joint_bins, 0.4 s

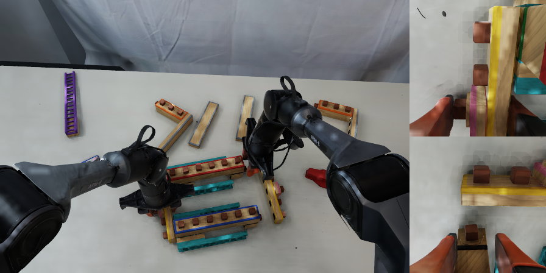R joints 21 127 -93 13 63 91, 387 -106 51, -7 17 -98, -97 -22 3, 29. L joints -26 114 -61 -5 44 -44, 271 107 22, -2 -2 -100, 24 -97 1, 42. Camera -7 -9 758, 55 3 -83, 5 -100 0

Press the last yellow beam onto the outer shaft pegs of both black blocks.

128 127 129 128 127 128 77 128 128 128 128 128 128 0
